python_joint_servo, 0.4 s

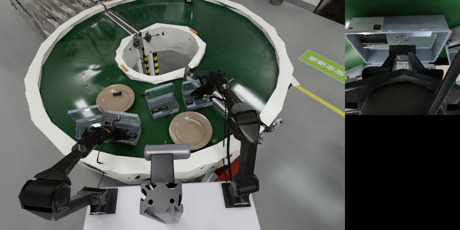R joints 11 123 -104 7 59 -11, 496 -199 75, 30 16 -94, -30 95 7, 20. L joints -9 75 -34 -12 21 18, 303 239 68, 54 -15 -82, 27 96 0, 19. Camera -128 -18 877, 54 -2 -84, -6 -100 -2
right.servo_j([0.184, 2.139, -1.819, 0.126, 1.021, -0.187])
right.gripper.move(0.020)
left.servo_j([-0.157, 1.304, -0.601, -0.217, 0.366, 0.314])
left.gripper.move(0.019)

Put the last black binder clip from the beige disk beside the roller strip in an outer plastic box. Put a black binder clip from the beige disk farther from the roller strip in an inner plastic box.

right.servo_j([0.194, 2.161, -1.784, 0.113, 0.976, -0.176])
right.gripper.move(0.000)
left.servo_j([-0.165, 1.348, -0.562, -0.264, 0.298, 0.351])
left.gripper.move(0.000)
